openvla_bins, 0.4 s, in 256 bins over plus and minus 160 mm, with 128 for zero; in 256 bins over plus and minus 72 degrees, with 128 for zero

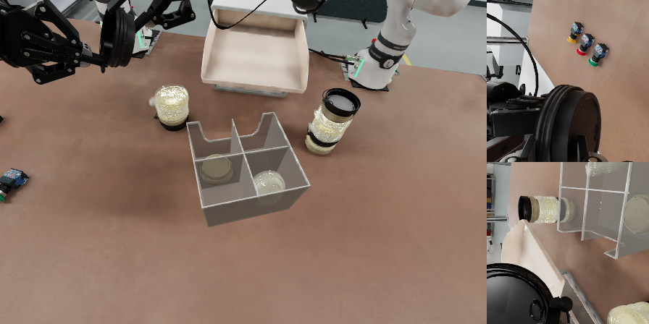R -242 -171 392, 73 3 68, -53 66 54, 0. L -183 -227 362, -80 58 18, 42 32 85, 36. Camera 567, 9 -58 -81

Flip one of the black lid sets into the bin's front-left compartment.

128 128 128 128 128 128 69 129 128 127 128 128 128 0
